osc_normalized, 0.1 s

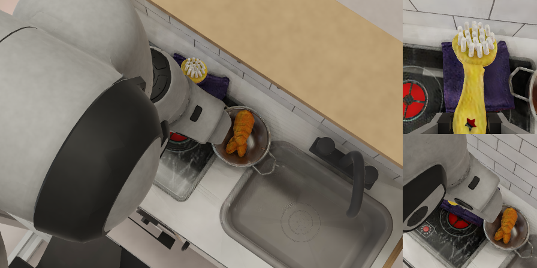R 374 31 123, 14 2 -99, 13 -99 0, 29. Camera 198 -151 1107, 17 12 -98, 57 -82 0

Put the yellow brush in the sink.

[-0.019, -0.091, 0.022, 0.001, -0.001, -0.020, 0.34]
